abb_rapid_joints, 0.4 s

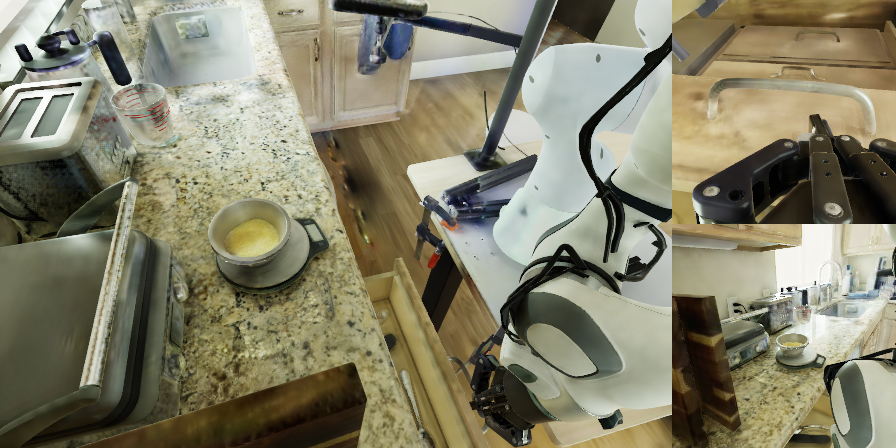R joints 60 21 -12 -152 -80 163 129, 247 251 -95, 30 -19 -94, 5 98 -18, 0. Camera 509 365 556, -17 -64 -75, -97 25 0
MoveAbsJ [59.6,20.9,-11.6,-152.3,-79.9,163.2,128.9], vmax, fine, tool0;
g_MoveTo 0.0;

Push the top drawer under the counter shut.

MoveAbsJ [59.8,24.3,-14.9,-146.5,-91.5,160.0,138.6], vmax, fine, tool0;
g_MoveTo 0.2;
